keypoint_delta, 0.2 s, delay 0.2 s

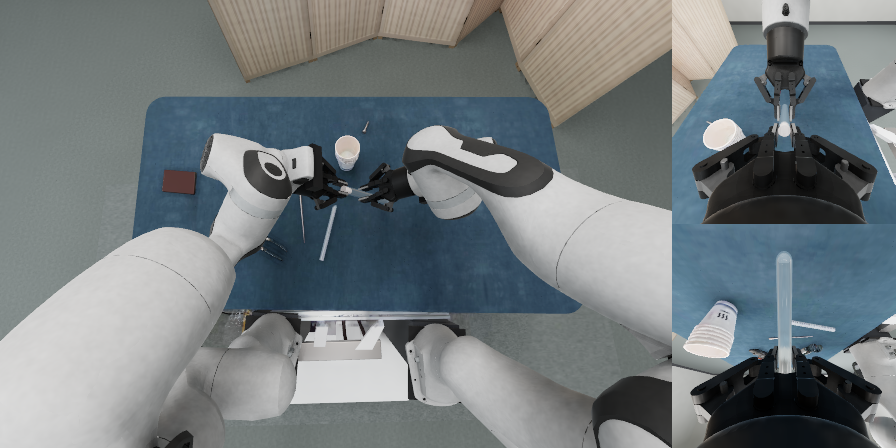R 72 709 218, -71 71 -2, 3 0 -100, 20. L 3 654 215, 71 71 3, 4 1 -100, 19. Camera 857, -1 98 18, 100 1 0

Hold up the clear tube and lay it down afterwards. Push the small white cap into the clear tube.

R498499500501501479500500519 L501502499500500514501500486
